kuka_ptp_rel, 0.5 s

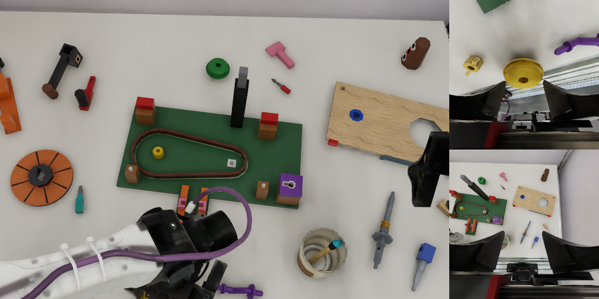R joints 0 51 75 -58 0 0, 239 -307 306, 83 0 -56, 0 -100 0, 91. L joints -61 93 60 -57 -1 -37, 102 84 50, 0 1 -100, -41 -91 -1, 91. Camera -12 22 863, 44 -4 -90, -1 -100 4

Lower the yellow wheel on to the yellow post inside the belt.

L: PTP_REL {A1 0.10, A2 0.46, A3 -0.69, A4 1.13, A5 0.00, A6 0.12}
L: GRIP(91.0)
